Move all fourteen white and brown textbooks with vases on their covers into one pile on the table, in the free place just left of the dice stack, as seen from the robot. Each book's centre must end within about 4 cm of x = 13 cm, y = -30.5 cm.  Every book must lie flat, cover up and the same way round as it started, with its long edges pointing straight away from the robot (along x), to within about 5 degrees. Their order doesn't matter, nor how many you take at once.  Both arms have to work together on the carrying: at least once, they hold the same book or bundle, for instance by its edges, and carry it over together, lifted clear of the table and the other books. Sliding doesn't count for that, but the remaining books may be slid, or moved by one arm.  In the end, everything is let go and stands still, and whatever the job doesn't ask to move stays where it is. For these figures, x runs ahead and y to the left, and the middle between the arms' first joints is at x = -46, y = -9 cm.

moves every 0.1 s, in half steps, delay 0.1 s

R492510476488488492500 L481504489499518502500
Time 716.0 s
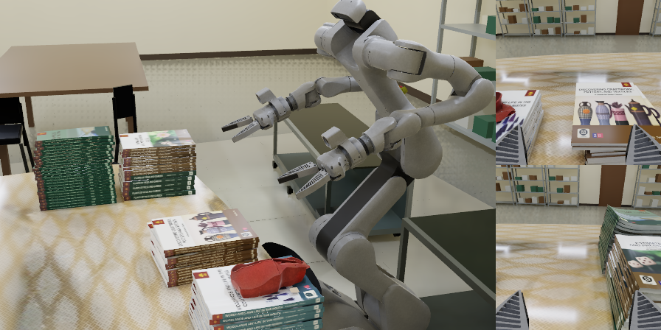C520 R481655763412537469467500594119e639605795 L528657639413538468467503594118e680600690

R481520451477478481500 L463510478499538504500
R468524423467466473491 L439514470499556504500
R460528405460458469491 L423514466499568504500
R449530393460454464488 L411512464496574501492
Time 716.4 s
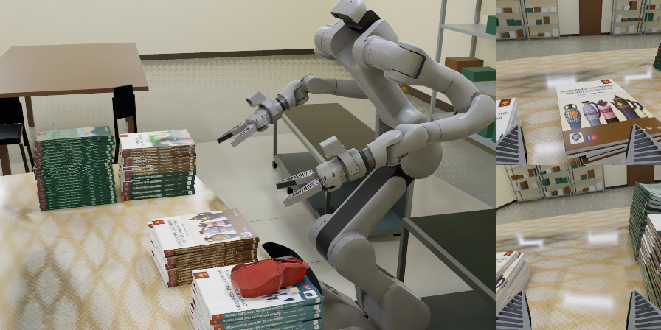C520 R479661752427543447452524585112e624623799 L521660634407538496497503600118e674609673

R443528386460450462493 L409512463494578498492
R442522390467448463486e240578549 L414510463494574494490
R441522398475448463490e248528550 L417506458491570488495
R448522409488450468484 L428504459488558481492
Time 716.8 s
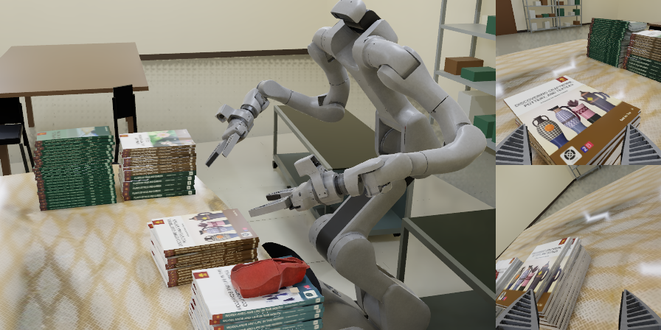C520 R472668731459541418441556558096e584646805 L508666630417540538543502590108e654617635

R448516420499454474490 L433496450483548477494e319404371
R451504429510458484483 L445492453480538474490e339394404
R449500441519462494489e313424495 L449484439473528473493
R450494450530464506482e335414486 L452478449471518473491
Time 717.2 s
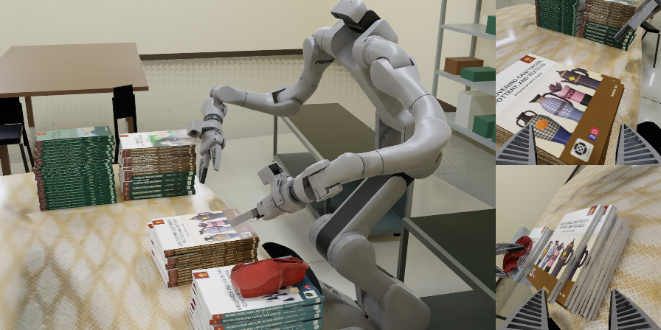C520 R468676710504544410439572533069e538641807 L498674627451560563575493566094e615601608

R445482459536466517488 L452478455469514474494
R452476457542466530482 L459480460465512475491
R460474452543466539489 L459474455459512477493e404400485
R468478446544462548484 L454468462457516483491e405404493
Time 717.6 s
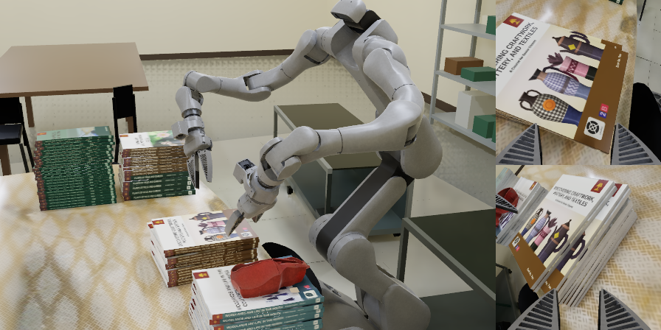C520 R463679701519569430423555533043e511625800 L495679623476581553580486558082e593587603

R466476445545460552490 L449468465456520486494e401410505
R464470440541460557485 L442468473460528494492
R460470435538458560491 L439470480465534498495
R468478429532454558487 L455488490473540499493
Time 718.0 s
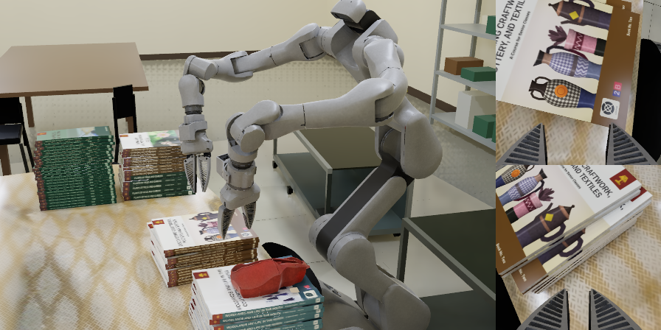C520 R461681693509590458405520522023e496608789 L491680618492594534586489550071e577574603

R476484425528454552492 L456490493476544502495
R483494430524456547494 L463500495480544501494
R486498433521458542500e495442420 L469506497485542501500
R489500441516466531494e498446434 L478506496489536500500
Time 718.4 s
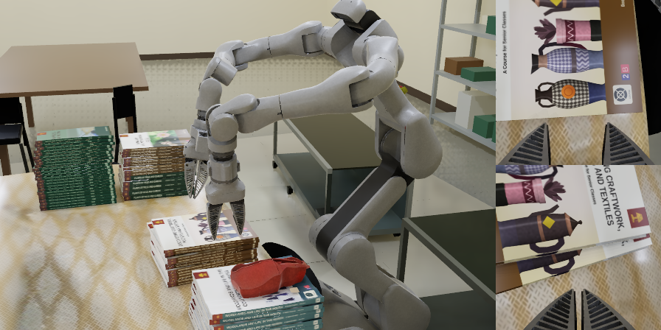C520 R456683681482596481403479487005e491595770 L485681617503599517598494521062e562567609

R485492446510472525500 L484506498492530499500
R492492468503486514500 L490502499496516501500e478486515
R499494485501496504500 L494496498498506499500e489488507
R498496495 L490490499
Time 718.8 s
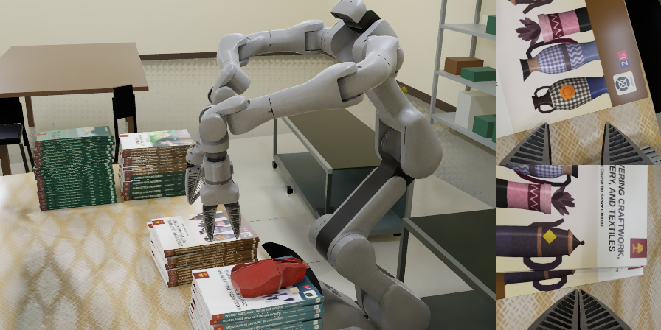C520 R455683673471594484410468471000e491588761 L483683616506599511600494505061e556565613

L496496501
hold
hold
R497500501 L494500500500500506500
R498502499 L486500497500500511500
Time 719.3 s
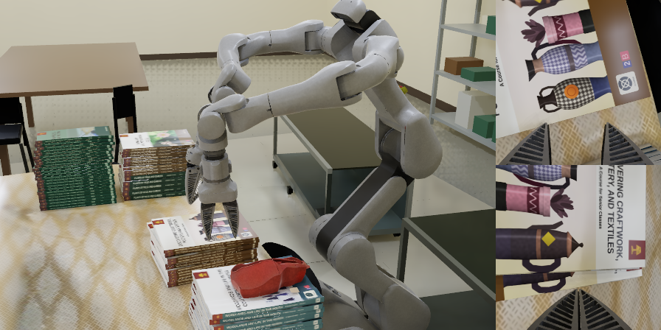C520 R455683672471594484410467471000e491588761 L482682616506599511600494505061e555565613

R498506499 L476500489498498516500
R501510498e498486499 L469500487499498521500e526482486
R503514497e496484499 L469502487498498523500e528482487
R500504489 L461490490499498525500
